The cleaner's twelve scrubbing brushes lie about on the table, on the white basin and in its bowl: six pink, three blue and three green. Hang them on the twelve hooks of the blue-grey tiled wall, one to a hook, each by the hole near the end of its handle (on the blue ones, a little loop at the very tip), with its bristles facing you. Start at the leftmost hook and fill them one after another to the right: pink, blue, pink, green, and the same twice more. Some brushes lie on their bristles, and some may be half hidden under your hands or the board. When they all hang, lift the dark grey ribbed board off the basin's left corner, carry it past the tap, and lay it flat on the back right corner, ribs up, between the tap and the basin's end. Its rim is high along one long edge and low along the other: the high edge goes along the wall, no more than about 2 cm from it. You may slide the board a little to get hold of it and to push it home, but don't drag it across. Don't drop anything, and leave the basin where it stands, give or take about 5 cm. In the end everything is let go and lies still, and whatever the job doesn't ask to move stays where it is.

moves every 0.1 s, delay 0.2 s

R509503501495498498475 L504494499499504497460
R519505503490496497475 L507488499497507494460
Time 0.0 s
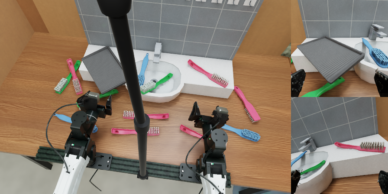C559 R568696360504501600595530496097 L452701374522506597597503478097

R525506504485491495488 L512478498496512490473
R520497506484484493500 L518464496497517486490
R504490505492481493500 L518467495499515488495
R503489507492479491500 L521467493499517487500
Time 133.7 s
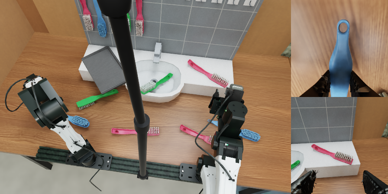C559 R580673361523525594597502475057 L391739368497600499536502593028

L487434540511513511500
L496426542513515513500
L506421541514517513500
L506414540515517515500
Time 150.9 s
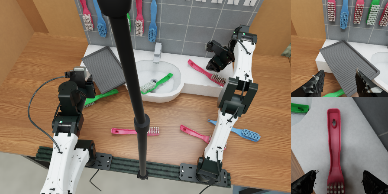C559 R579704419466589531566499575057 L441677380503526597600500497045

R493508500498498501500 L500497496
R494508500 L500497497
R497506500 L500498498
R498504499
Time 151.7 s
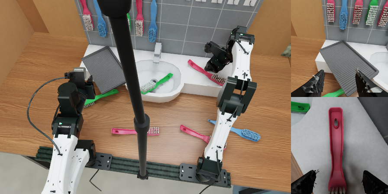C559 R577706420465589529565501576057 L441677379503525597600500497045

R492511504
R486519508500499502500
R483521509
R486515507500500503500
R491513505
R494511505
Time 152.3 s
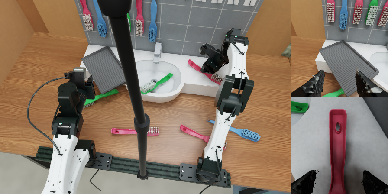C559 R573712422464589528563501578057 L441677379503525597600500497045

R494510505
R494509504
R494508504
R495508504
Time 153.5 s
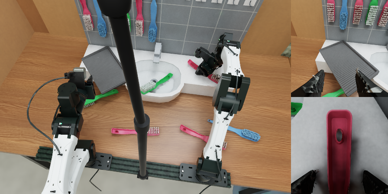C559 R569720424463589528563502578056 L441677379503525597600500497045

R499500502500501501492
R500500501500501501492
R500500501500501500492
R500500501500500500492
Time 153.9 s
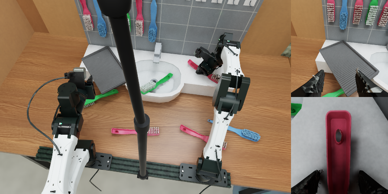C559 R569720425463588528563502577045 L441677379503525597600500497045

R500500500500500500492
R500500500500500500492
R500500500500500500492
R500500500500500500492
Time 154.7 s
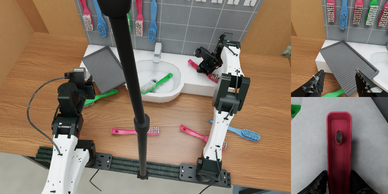C559 R569720425463588529564502577026 L441677379503525597600500497045

R500500500500500500506
hold
hold
hold
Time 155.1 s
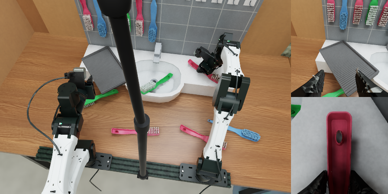C559 R569720425463588529564502577026 L441677379503525597600500497045

R505487495
R510474491
R508457493508503502500
R505443501517506504500
R495438500522509507500
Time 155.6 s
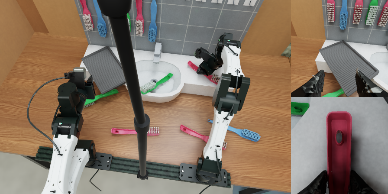C559 R569719422461589525564507577026 L441677379503525597600500497045

R486434500524511509500
R480440498523512512500
R476449497521512513500
R471454495519511514500
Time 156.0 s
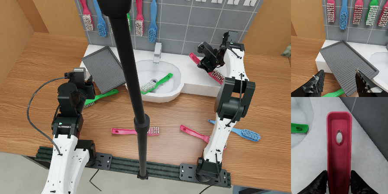C559 R568706425460579547570493571026 L441677379503525597600500497045

R470454494518511514500
R473452494518512514500
R475452495518513514500
R477454495518513514500
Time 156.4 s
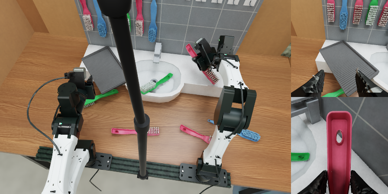C559 R559695427458560568578485561026 L441677379503525597600500497045

R479457496517514514500
R482458497517515513500
R485458497517516513500
R487457498518517513500
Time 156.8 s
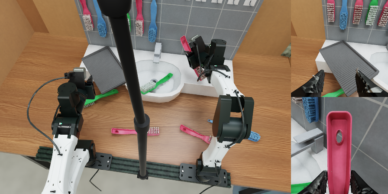C559 R549684428457537583584483551026 L441677379503525597600500497045

R489456498519518513500
R490456498520518513500
R491456498520519513500
R493456499520519513500
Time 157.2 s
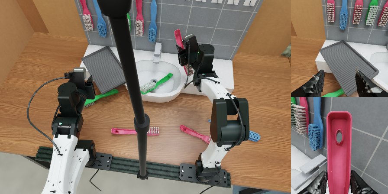C559 R539674428462514591590485540026 L441677379503525597600500497045

R494461501519519514500
R496469503517519514500
R496476505515519513500
R499467513515519513500
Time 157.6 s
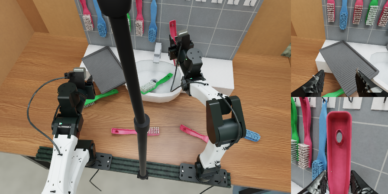C559 R531660428472485595596489527026 L441677379503525597600500497045

R501452521517518513500
R510445527514515510500
R517447528510512507500
R518461517506509505500
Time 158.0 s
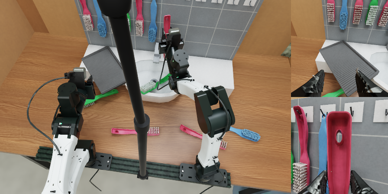C559 R525654433485470594599496514026 L441677379503525597600500497045

R517472506505507504500
R517481500504506503500
R516483500503505503500
R516482500503505503500
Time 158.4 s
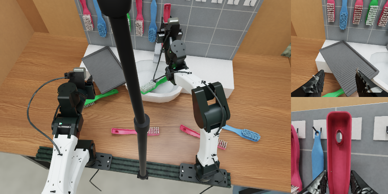C559 R525647438489466593599498511026 L441677379503525597600500497045

R516482500504505503500
R514482502504505502500
R510485504503503501500
R506489505
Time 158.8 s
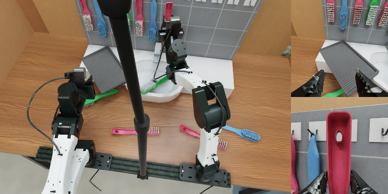C559 R527646439492465593600500508026 L441677379503525597600500497045

R503496505
R501502504
R500503503
R500501502
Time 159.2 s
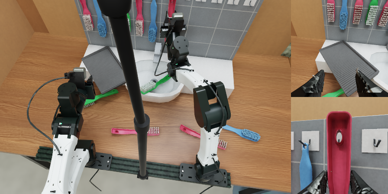C559 R529642440495462592600501506026 L441677379503525597600500497045

hold
hold
hold
hold
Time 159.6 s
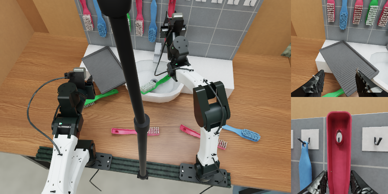C559 R529642440495463593600501506026 L441677379503525597600500497045

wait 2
R499499503500501498500
R498499505501502497500
R498499505501502497500
R498500506501502495500
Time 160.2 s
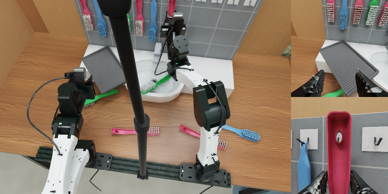C559 R529642441495463593600500506026 L441677379503525597600500497045

R497499506502502495500
R497498505502502495500
R498500505501502496500
R498499506501502498500
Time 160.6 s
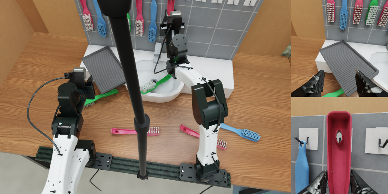C559 R529642443495462592600497504026 L441677379503525597600500497045

R498498504
R499501505
R499503506
R500503505
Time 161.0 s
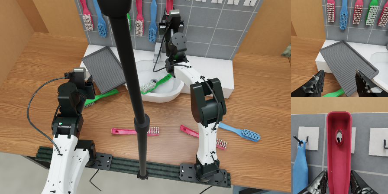C559 R528642445495461592600495504026 L441677379503525597600500497045

R501504506
R501504506
R501503505
R501504506
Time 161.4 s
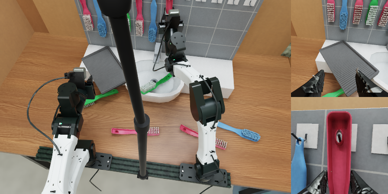C559 R528643447495461592600495503026 L441677379503525597600500497045

R501504506501501499500
R501503505
R500502503
R500499500
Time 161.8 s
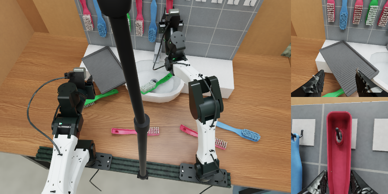C559 R528644449496461592600495503026 L441677379503525597600500497045

R500498499
R500498499
R500498499
hold
hold
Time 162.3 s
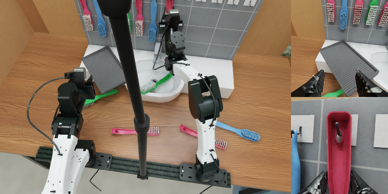C559 R528645450496461592600495502026 L441677379503525597600500497045

hold
hold
hold
R500500500500500500518
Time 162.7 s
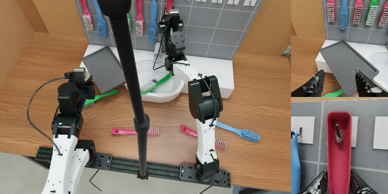C559 R528644450496461592600494502026 L441677379503525597600500497045

R500500500500500500518
R500501500499500500510
R500501500
hold
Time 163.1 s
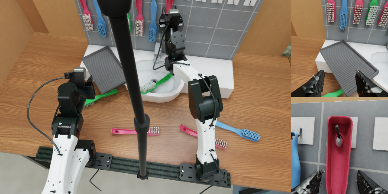C559 R528644450496460592600494502043 L441677379503525597600500497045

hold
hold
hold
hold
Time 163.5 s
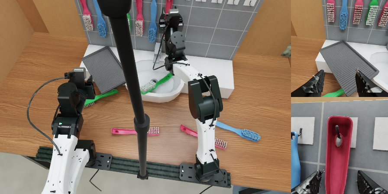C559 R528644450496460592600494502043 L441677379503525597600500497045

hold
hold
hold
hold
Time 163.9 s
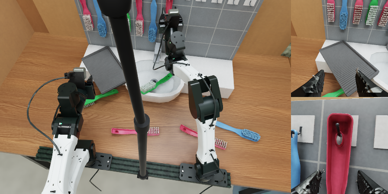C559 R528645450496461592600494502043 L441677379503525597600500497045

hold
hold
R498499484
R495499469
R498498472
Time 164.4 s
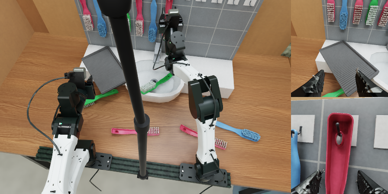C559 R528645450496461592600494502043 L441677379503525597600500497045

R494494465496503504494
R492498459491505507495
R494499465492504507500
R498499472491506510500
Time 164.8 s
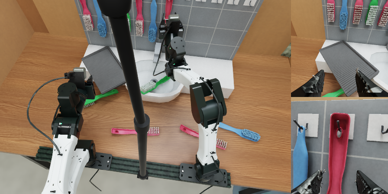C559 R528648442498467594600495501040 L441677379503525597600500497045

R502509480485508511500
R501515479482509513500
R501511475483509515500
R502507474484510517500
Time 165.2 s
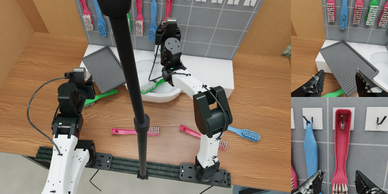C559 R526651435505483598600500495038 L441677379503525597600500497045

R503503475485511518500
R501496477488512519500
R501490478490512520500
R500487478491512520500
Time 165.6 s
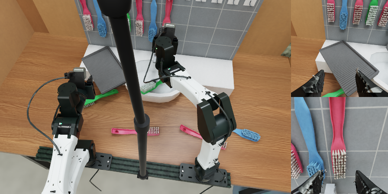C559 R526662429515513598599505485038 L441677379503525597600500497045

R499488478491512521500
R497490480491512521500
R495494482490513521500
R493501485489513520500
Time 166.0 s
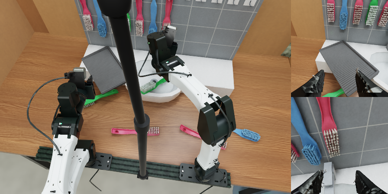C559 R527666421523537590595511471038 L441677379503525597600500497045

R490512489487512519500
R488523491485511518500
R486528492485510519500
R485533493484510519500
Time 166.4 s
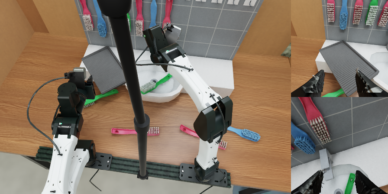C559 R529667414528557578588517456038 L441677379503525597600500497045

R486536494483510518500
R488542496483510518500
R489547497482510517500
R493535499487508513500
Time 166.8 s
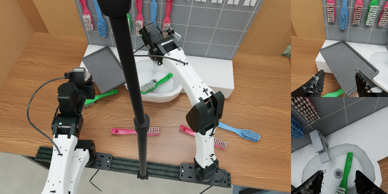C559 R526677409525575561581519444038 L441677379503525597600500497045

R493536500488507512500
R493539499486507512500
R495539498486506510500
R495545500486506509500
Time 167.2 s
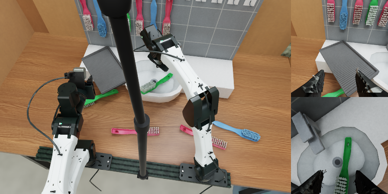C559 R525689407519586547573519435038 L441677379503525597600500497045

R494543499487505509500
R496544498486505508500
R497543497487504506500
R498540497488504505500
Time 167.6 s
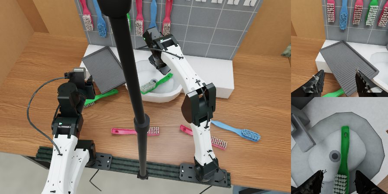C559 R524699406513593535568518428038 L441677379503525597600500497045

R497535497490503504500
R498531498491502503500
R499529498492502502500
R499527498493502502500
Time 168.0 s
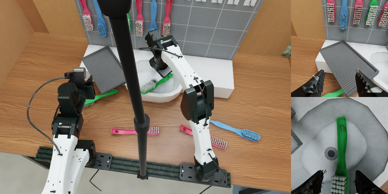C559 R524706406509596526564515425038 L441677379503525597600500497045

R500526498493502501500
R500526498493502501500
R500526499493502501500
R501523498494502501500
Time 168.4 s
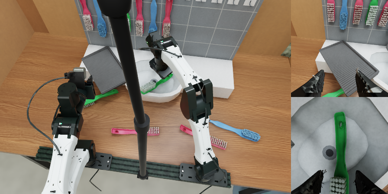C559 R523710405507597523563513424038 L441677379503525597600500497045

R501519498495501500500
R501516498496501500500
R500516499497501500500
R501516499497501499500
